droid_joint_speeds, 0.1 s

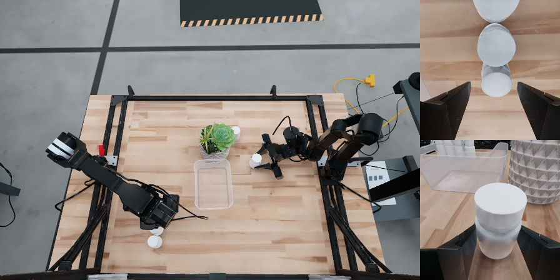R joints -27 96 7 57 -35 -19, 43 -160 39, -19 89 -41, 98 21 0, 42. L joints -31 98 68 -65 -6 59, -133 222 86, 16 -1 -99, 4 100 -1, 53. Camera -317 17 1045, 42 1 -91, 0 -100 -1

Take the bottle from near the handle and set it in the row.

[0.71, -1.03, 0.29, -1.08, 0.58, 0.41, 0.63, 0.00, 0.14, 0.98, -0.70, -0.08, 0.84, 0.22]
